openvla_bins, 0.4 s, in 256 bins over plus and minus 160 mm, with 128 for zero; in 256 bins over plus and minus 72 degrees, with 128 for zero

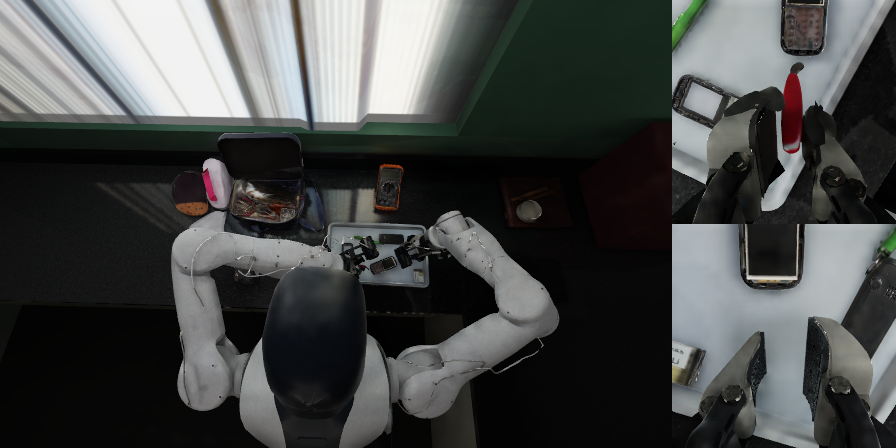R 250 107 1158, -45 37 81, -39 -90 20, 23. L 80 146 1087, 52 11 85, 39 85 -35, 11. Camera 1182, -1 -36 -93

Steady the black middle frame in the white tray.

126 134 138 128 129 128 21 133 131 127 125 122 131 0
